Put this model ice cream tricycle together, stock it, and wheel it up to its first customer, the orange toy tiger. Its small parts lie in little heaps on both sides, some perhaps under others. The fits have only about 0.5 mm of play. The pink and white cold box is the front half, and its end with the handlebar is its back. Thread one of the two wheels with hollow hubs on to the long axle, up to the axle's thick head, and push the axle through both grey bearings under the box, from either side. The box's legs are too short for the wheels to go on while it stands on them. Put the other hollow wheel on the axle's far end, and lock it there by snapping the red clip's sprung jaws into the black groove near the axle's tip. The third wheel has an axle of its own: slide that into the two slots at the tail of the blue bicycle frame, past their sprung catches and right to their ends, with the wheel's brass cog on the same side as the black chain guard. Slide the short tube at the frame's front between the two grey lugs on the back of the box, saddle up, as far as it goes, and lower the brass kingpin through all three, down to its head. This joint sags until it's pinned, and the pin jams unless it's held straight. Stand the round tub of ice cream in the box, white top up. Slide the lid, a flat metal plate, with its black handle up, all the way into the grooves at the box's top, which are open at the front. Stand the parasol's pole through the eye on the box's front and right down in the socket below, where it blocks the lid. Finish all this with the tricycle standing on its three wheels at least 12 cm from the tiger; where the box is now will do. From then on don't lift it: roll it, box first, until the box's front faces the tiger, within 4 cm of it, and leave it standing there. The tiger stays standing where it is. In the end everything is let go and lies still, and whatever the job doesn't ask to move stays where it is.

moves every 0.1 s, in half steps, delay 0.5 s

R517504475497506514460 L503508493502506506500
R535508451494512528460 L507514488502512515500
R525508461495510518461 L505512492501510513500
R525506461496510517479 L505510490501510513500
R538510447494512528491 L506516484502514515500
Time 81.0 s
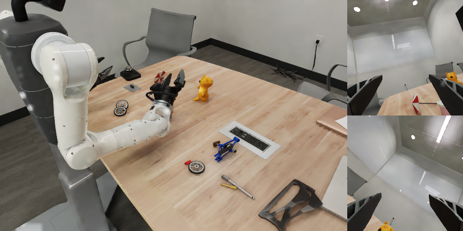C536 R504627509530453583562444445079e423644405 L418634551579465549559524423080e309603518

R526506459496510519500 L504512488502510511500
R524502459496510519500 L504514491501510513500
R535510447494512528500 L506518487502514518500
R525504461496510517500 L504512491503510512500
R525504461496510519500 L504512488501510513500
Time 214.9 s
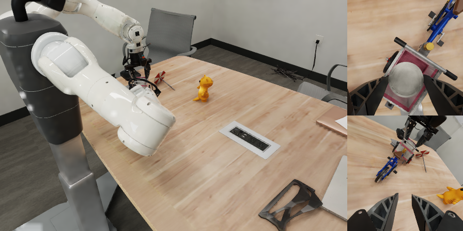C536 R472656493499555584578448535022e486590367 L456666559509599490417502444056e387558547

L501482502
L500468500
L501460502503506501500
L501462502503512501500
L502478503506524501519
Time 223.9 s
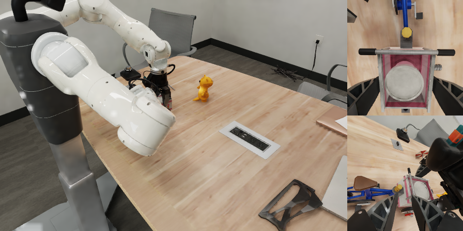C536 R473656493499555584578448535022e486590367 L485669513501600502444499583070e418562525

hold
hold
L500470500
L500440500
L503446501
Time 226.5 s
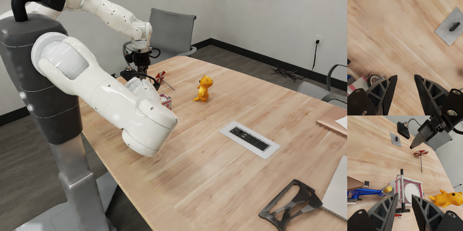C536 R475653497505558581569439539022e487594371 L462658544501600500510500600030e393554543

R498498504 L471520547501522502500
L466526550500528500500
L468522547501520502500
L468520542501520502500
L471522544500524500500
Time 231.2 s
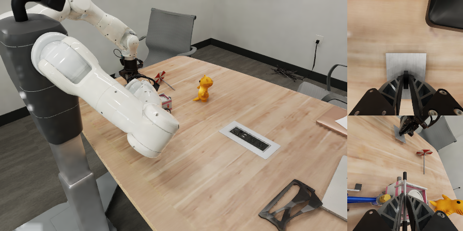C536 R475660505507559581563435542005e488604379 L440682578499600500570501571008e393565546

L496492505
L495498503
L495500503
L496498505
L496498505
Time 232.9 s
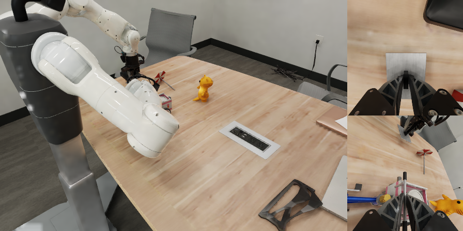C536 R475660505507559581563435542005e488604379 L445676576503600499563499578008e392562546

L567472474496478486494
L568472476496478486494
L567472474494480487494
L565472475495480489494
L565472475497478488494
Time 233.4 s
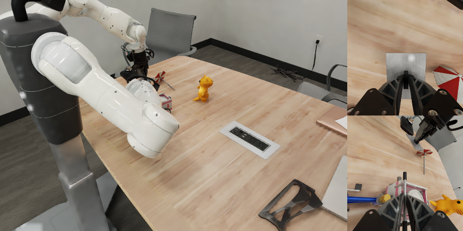C536 R475660505507559581563435542005e488604379 L461669571515599497545496589008e393561545

L567474471496478486494
L560476471494480487494
L557480466493476493494
L559480462494470494494
L543486468495482496494
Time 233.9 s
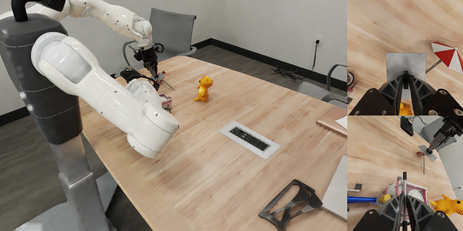C536 R475660505507559581563435542005e488604379 L476662567525597498527495596008e396561544

L530494462495482503494
L530496455495470508494
L533498433492468510494
L525504434491468513494
L521506439493468514494
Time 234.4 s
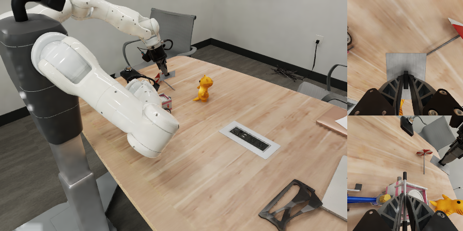C536 R475660505507559581563435542005e488604379 L492656559534594502501498600008e400563541

L519506438491468515494e553500449
L521504439493468514494e556502443
L520502449496468517494
L513502468496480509494
L511506472497484507494
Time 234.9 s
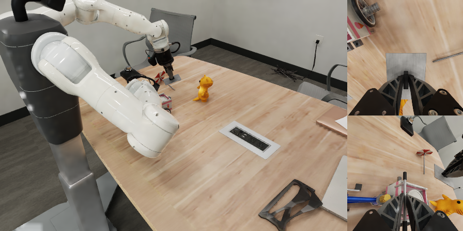C536 R475660505507559581563435542005e488604379 L498656547523597505473501596008e408566536

L509504473498480508494
L514504463495482508494
L510502475496486505494
L506506484497490502494
L505510485498492501494
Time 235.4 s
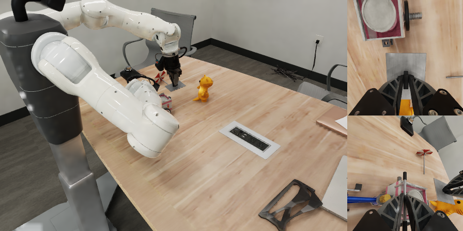C536 R475660505507559581563435542005e488604379 L502657534510599503450502586008e420568524

L502512485498494501494
L502510485498496501494
L501508487498496501494
L501508487497496502494
L502508489497496502494
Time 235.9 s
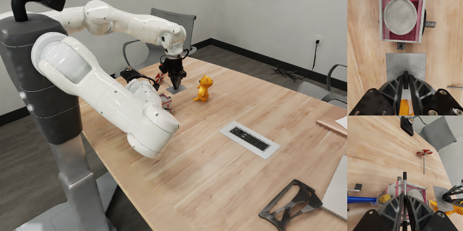C536 R475660505507559581563435542005e488604379 L503659529504600502439501579008e424572517

L502508489498496501494
L501504490
L503500493
L501500494
L502500496
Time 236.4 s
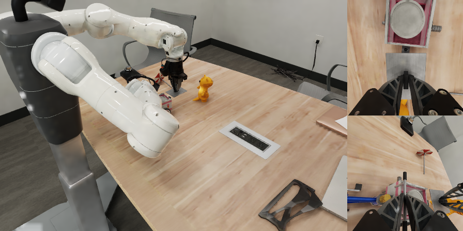C536 R475660505507559581563435542005e488604379 L503661526502600501436501577008e425574516

L501500494
L501500494
L500500496
hold
Le498508501
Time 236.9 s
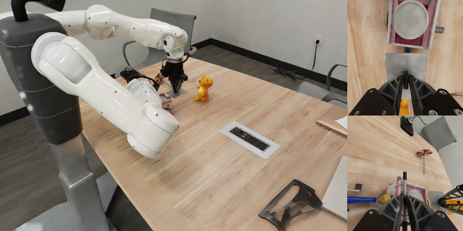C536 R475660505507559581563435542005e488604379 L503662526502600501435500576008e426576514

Le498508501
hold
hold
hold
hold
L494498499
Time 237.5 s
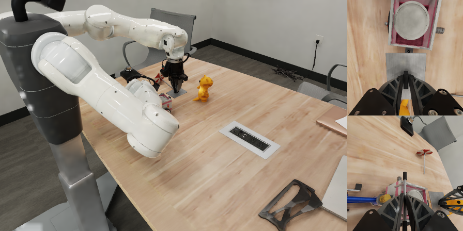C536 R475660505507559581563435542005e488604379 L503661525502600501435501576008e425576515

L491498496
L493496497
L495498496
L495500496
L496502498
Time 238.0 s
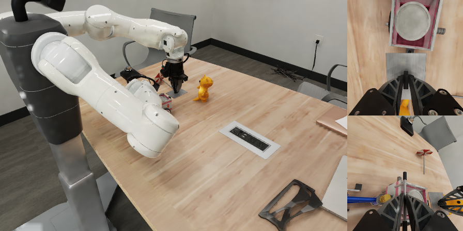C536 R475660505507559581563435542005e488604379 L503662525502600500435501576008e425576515

L500504500
L499502503
L498500504
L496500505e498510504
L495500508e496510505
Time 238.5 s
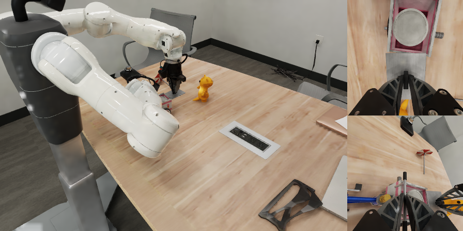C536 R475660505507559581563435542005e488604379 L501662524502600500435501576008e424574518

hold
hold
hold
hold
L500502500502504503494
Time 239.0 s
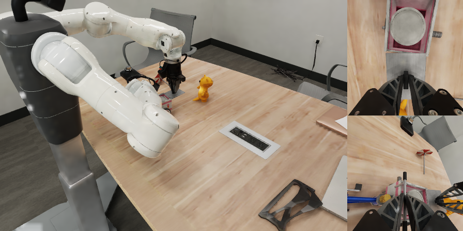C536 R475660505507559581563435542005e488604379 L501662525502600501435501576008e423574519

L499502498505510504494
L498502497504510502494
L497502495503510501494
L496500493501510502494
L492500491498510501494
L492500491498510501494
L492500491500508500494
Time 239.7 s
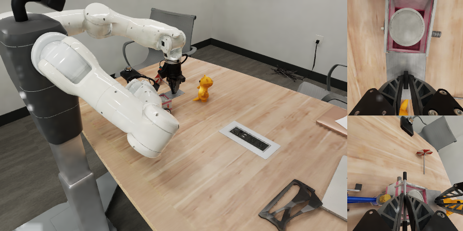C536 R475660505507559581563435542005e488604379 L501662524501600502437499578008e423575519

L496500493
hold
hold
hold
L492500495
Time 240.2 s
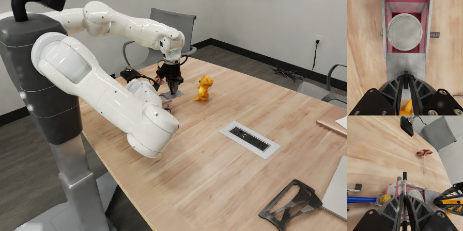C536 R475660505506559581563435542005e488604379 L499662523501600501443499582008e422574520

L486502493
L474502481
L463502476
L457502470
L461502473
L473500480
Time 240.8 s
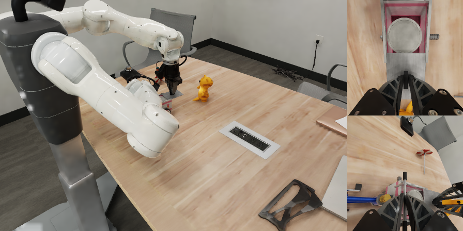C536 R475660505506559581563435542005e488604379 L498662522501600502444499583008e421572522

L478500483
L480500487
L482500487
L485500488
L487500491
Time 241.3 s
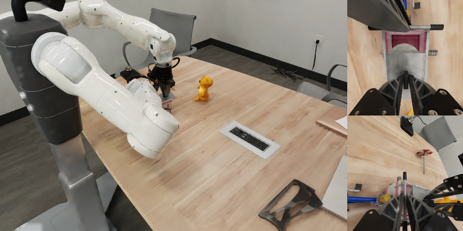C536 R475660505506559581563435542005e488604379 L490663516502600502445499583008e416567528

L490500492
L491500494
L490500492
L490500492
L492500495
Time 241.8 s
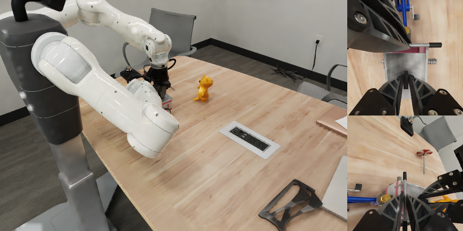C536 R475660505506559581564435542005e488604379 L485663513501600502445499583008e414565530

L495500496
L498502497
L498502497
hold
hold
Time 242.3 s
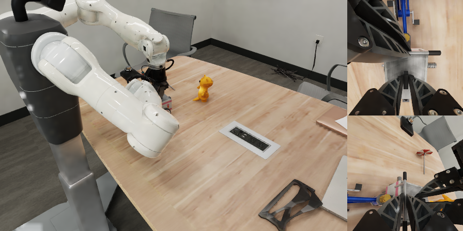C536 R475660505506559581564435542005e488604379 L483663512502600502444499583008e413565531

hold
hold
L498500497500500500518
L499500498500500500518
L500500500500500500513
L502498503
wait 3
L500474504499496498500
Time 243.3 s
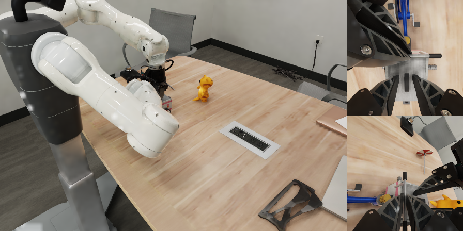C536 R475660505506559581564435542005e488604379 L483663511501600502445499583023e413564532

L501448509499492498500
L504460533497480492500
L505486549495470489500
L499500558495464492500
L498502553492464491500
L501504557492464491500
L500504559494464490500
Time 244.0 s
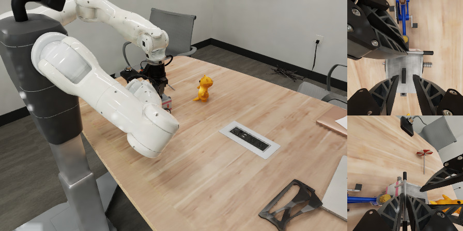C536 R475660505506559581564435542005e488604379 L483657513502600501441500580024e411562533

L501506557494466490500
L499510558494466490500
L499514558494464490500
L499514558494464490500
L502516558494464490500
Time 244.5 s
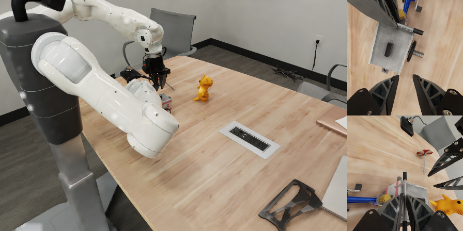C536 R475660505506559581564435542005e488604379 L484656528511599498419511557024e403563539

L502518558492464491500e478532514
L502518558492464491500e478534514
L502518558494464490500
L503518557494464490500
L501518557494464490500
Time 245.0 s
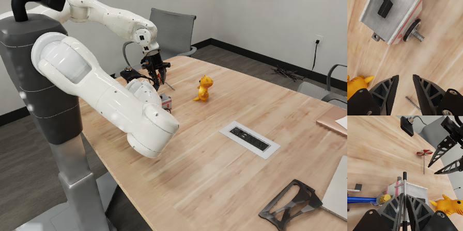C536 R475660505506559581564435542005e488604379 L484659542521598498406521528024e396566544

L500518559494464490500
L500518559494464490500
L501518561494462490500
L500518559494464490500
L501516554494466490500
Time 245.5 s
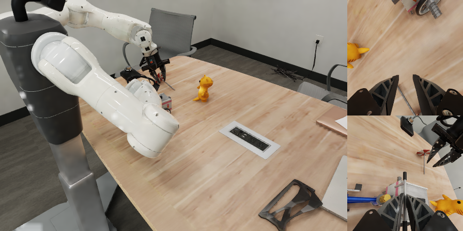C536 R475660505506559581564435542005e488604379 L484664557530595501405530495024e392573547

L500514548495472492500
L500510538496478493500
L501506521498488497500
L502504515499490498500
L504504517498488497500
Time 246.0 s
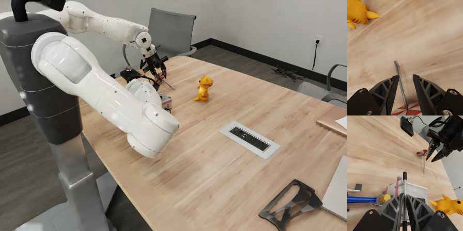C536 R475660505506559581564435542005e488604379 L484669572537593506415537463024e390579547

L502504518500488496500
L501504513500490496500
L502504511498492497500
L500504514499494498500
L500502512499494498500
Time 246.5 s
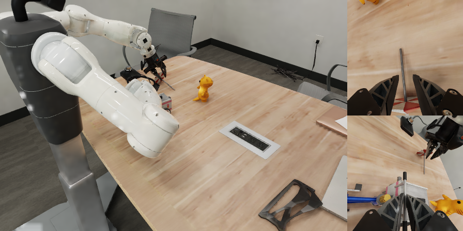C536 R475660505506559581564435542005e488604379 L484671580540591510423539450024e390583547

L503502508498494497500
L503502508499494498500
L502500506
hold
hold
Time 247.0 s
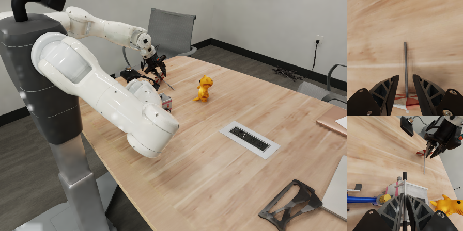C536 R475660505506559581564435542005e488604379 L484672583541590512428540444024e390584546

hold
hold
L506514498
L510528501
L510536501
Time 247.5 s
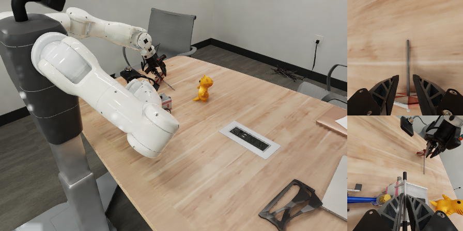C536 R475660505506559581564435542005e488604379 L484673585541590513430541441024e391585546

L510536505
L508532505
L506528506
L503516505
L501508502
L501502502499500498477
L500502500499500498477
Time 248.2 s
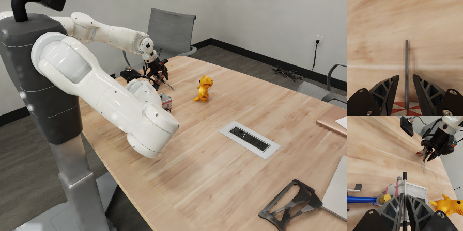C536 R475660505506559581564435542005e488604379 L487680585541590513430540441024e396590542

L500500500500500500489
hold
hold
hold
L500492500
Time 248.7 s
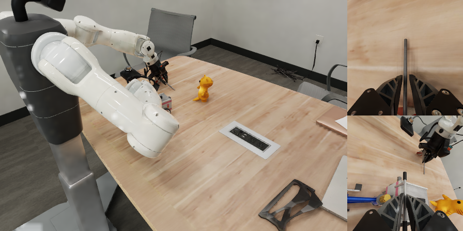C536 R475660505506559581564435542005e488604379 L488683585542590512430540441009e398592540

L500482500
L499464503
L500450504
L504466502
L503488501
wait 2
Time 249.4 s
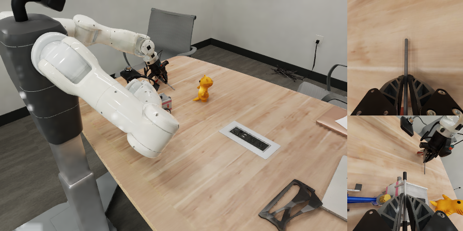C536 R475660505506559581564435542005e488604379 L487681585541590512430540441006e398591541

hold
L502486473491504496496
L506472446481510493496
L510460437480512491496
L508472461488506493496
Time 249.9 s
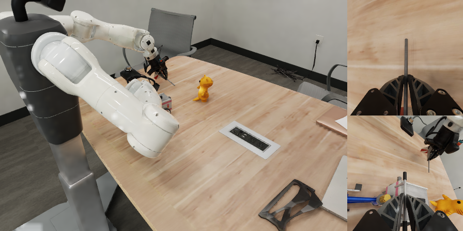C536 R475660505506559581564435542005e488604379 L488675585542590512430541441006e395587543

L507474460487508494496
L508468445481510493496
L511460439479512490496
L507474462488508493496
L502490489519538493496
L502496499542572487496
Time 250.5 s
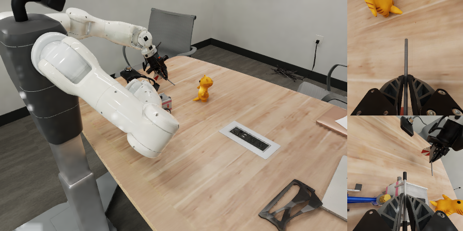C536 R475660505506559581564435542005e488604379 L488670574546589498428536441006e390585546

L498500501548582486496
L498500501548582486496
L499500498547584489496
L500500500549584488496
L499500503548582486496e502496499
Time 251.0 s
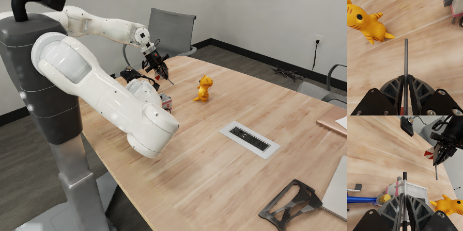C536 R475660505506559581564435542005e488604379 L490664565550586486418541460006e388583548

L497500502547582489496e502498499
L498500501548582486496
L500500500548584486496
L498500501551586487496
L498500501551584487496
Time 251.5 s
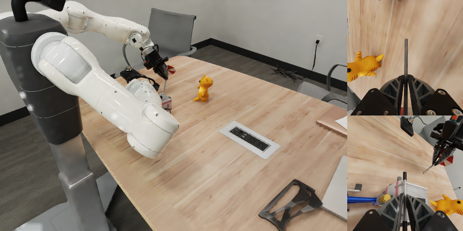C536 R475660505506559581564435542005e488604379 L490664565550585486428550549006e389579548

L497500502549582488496
L497500502549582488496
L498500504549582488496
L498500504549582488496
L500484478520552490496
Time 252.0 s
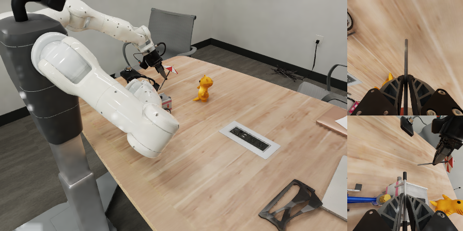C536 R475660505506559581564435542005e488604379 L490664564550585485495520598006e391576547

L504470450490520492496
L507464441480510491496
L507464436479510492496
L508462438479512492496
L508462438480512491496
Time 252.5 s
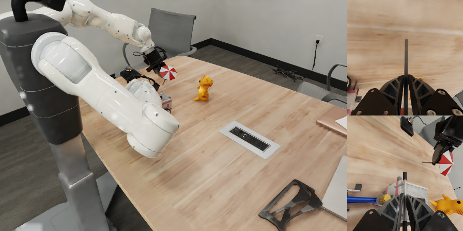C536 R475660505506559581564435542005e488604379 L490664563550585483562478575006e396572545

L509462440480510491496e485506507
L507460436479510492496e487510506
L507462436479510492496
L507464436479512492496
L507464436479512492496
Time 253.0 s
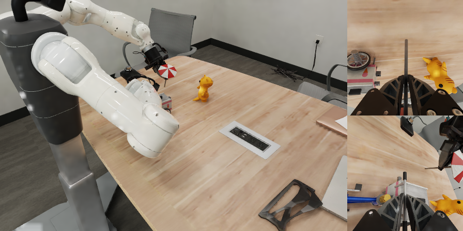C536 R475660505506559581564435542005e488604379 L491655548552577464570485570006e393570546

L508466438479510492496
L508470438480510491496
L506478446484510494496
L504484455485508495496
L504488469490506495496
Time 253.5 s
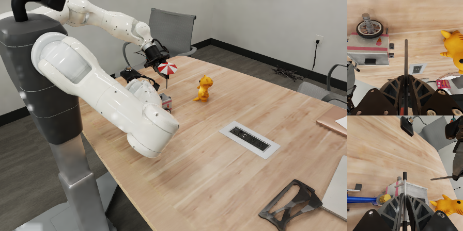C536 R475660505506559581564435542005e488604379 L493646532553564445576493565006e392571547

L502506485
L503516493
L502520499
L501516502
L500514500
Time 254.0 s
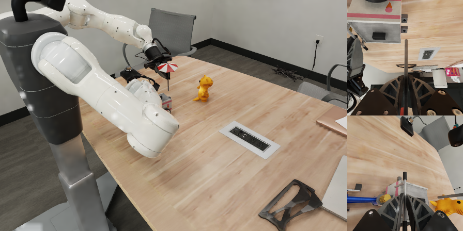C536 R475660505506559581564435542005e488604379 L494640518551552432581498559006e393574546

L502512499
L502512499
L500512500
L500514500
L500508500
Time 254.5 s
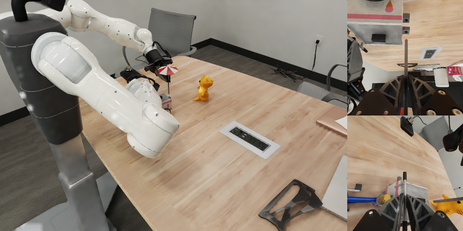C536 R475660505506559581564435542005e488604379 L494643517551550430581499559006e394577546

hold
hold
hold
L500504500
L502506499
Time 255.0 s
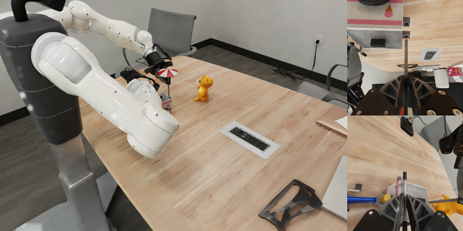C536 R475660505506559581564435542005e488604379 L494645517551550430581499559006e394578545

L502506499
L500506500
L500506500
L501504497
L497502499
L496502500
L497502502
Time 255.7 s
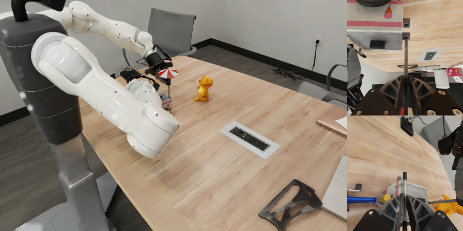C536 R475660505506559581564435542005e488604379 L495646517551550430581498559006e395579545

L500502504
L501504502
L501508497
L499508498
L500504500
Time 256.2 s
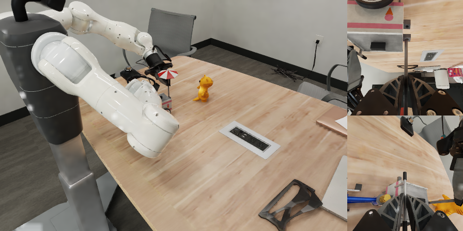C536 R475660505506559581564435542005e488604379 L494647517551550430581498558006e395579545

hold
hold
hold
L499510498
L499518498
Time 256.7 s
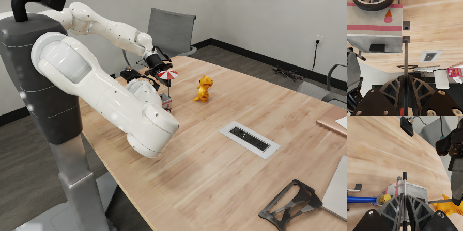C536 R475660505506559581564435542005e488604379 L494648517551550431581498559006e395580545

L500524500
L500524500
L500520500
L500516500
L500514500
L500508500
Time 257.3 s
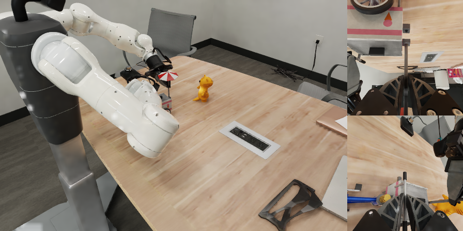C536 R475660505506559581564435542005e488604379 L495650517551550431581498559006e396581544

L500508500
L502510499
L499512498
L499510498
L500506500
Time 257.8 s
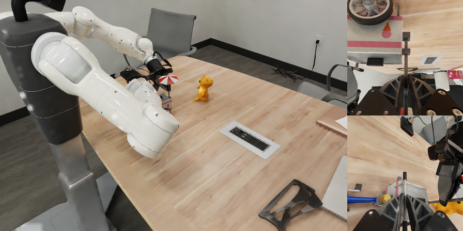C536 R475660505506559581564435542005e488604379 L495655517551550431581498559006e397584543

hold
hold
hold
L500502500501500502518
L500500500501500502518
